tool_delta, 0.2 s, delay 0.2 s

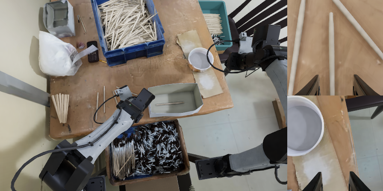R 379 611 335, -1 91 41, 100 3 -3, 31. L -73 737 178, -21 89 40, 88 -1 48, 40. Camera 760, 0 96 29, 100 0 0

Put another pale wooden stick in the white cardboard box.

R491508477494505507501 L501496511503505500501
